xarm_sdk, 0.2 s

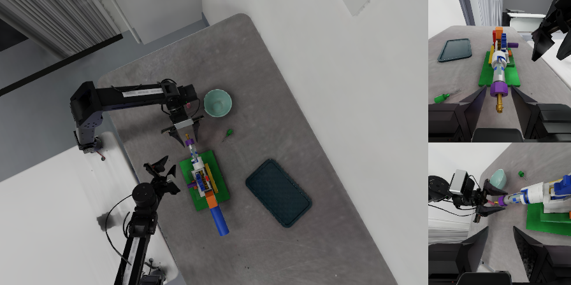R 271 70 142, 58 57 -58, 6 -74 -67, 50. L 371 112 94, -12 -87 -48, -99 11 3, 49. Camera 413 -17 936, 5 10 -99, 88 -47 0
right.set_servo_cartesian([271.1, 70.3, 141.9, -130.7, -27.9, -23.6])
right.set_gripper_position(489)
left.set_servo_cartesian([371.4, 112.4, 94.0, 176.3, -61.4, -93.4])
left.set_gripper_position(480)

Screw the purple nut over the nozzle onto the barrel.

right.set_servo_cartesian([271.3, 70.4, 142.0, -130.7, -27.9, -23.6])
right.set_gripper_position(495)
left.set_servo_cartesian([373.2, 115.8, 90.5, 175.8, -59.9, -93.0])
left.set_gripper_position(463)
